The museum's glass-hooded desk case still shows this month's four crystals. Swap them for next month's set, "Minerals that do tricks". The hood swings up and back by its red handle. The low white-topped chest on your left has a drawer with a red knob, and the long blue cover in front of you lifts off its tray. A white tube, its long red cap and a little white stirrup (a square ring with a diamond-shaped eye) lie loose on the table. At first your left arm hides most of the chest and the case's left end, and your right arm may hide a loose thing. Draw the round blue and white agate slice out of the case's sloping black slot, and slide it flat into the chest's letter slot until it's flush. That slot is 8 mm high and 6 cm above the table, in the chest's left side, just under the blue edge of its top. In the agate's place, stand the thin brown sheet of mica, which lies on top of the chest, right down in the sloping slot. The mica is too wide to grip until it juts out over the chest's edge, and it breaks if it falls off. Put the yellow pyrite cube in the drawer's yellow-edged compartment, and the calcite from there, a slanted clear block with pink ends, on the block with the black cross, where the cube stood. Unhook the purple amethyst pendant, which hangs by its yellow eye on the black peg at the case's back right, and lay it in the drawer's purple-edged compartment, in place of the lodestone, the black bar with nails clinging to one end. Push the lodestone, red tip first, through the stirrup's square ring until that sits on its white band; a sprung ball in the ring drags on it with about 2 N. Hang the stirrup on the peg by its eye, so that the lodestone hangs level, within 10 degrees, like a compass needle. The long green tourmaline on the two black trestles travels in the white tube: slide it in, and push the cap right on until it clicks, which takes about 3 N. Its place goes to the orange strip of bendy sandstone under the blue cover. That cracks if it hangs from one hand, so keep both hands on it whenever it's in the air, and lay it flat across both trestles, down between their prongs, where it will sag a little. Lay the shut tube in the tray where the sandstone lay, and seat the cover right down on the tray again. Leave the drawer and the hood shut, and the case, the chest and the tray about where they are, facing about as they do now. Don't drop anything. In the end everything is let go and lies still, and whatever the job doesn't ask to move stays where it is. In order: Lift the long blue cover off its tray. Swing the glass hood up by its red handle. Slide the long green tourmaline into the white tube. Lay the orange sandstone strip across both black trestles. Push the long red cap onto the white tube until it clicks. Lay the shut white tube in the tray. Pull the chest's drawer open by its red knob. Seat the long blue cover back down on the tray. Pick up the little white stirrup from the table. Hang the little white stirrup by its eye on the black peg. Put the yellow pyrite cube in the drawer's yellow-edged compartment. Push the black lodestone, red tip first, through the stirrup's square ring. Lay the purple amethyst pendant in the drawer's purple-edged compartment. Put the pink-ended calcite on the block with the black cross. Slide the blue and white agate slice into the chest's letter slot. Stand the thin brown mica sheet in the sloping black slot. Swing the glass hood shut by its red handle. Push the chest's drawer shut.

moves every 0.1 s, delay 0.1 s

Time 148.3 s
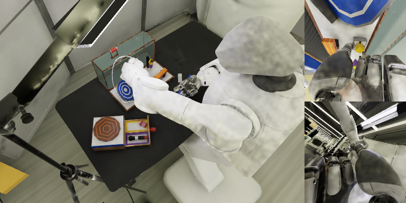C559 R534709398458434438560428535021e644689447 L476748447486598511490488599040e498659355

L501502500
hold
hold
hold
